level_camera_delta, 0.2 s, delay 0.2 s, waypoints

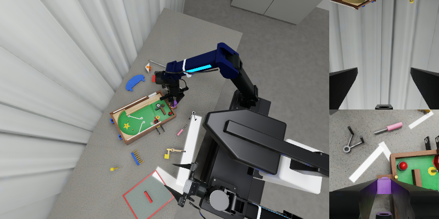R 64 876 290, 10 90 -42, -90 -10 -42, 22. L 27 683 -78, -92 8 38, -38 3 -92, 84. Camera 962, 0 96 28, 100 0 0

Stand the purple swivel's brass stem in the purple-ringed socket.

R499499498501500502478 L500500500
